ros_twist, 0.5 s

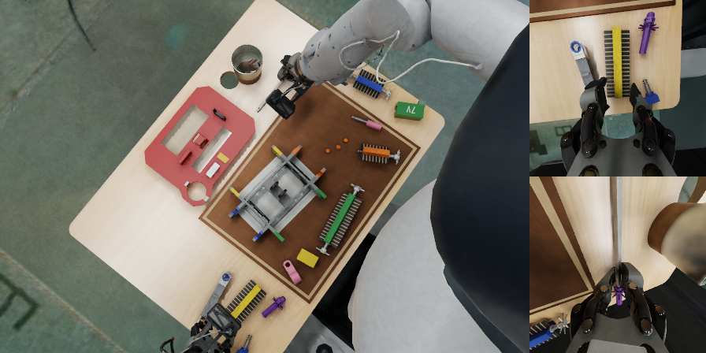R 452 -298 14, 38 2 -92, 92 0 38, 9. L 200 283 55, -5 -57 -82, -100 9 0, 36. Camera 224 105 1109, 10 -14 -98, -80 -60 0

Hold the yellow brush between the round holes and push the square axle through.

right_twist: {linear: {x: -0.033, y: 0.047, z: 0.020}, angular: {x: 0.00, y: 0.00, z: 0.00}}
right_gripper: {position: 0.000}
left_twist: {linear: {x: 0.000, y: 0.000, z: 0.000}, angular: {x: 0.00, y: 0.00, z: 0.00}}
left_gripper: {position: 0.036}
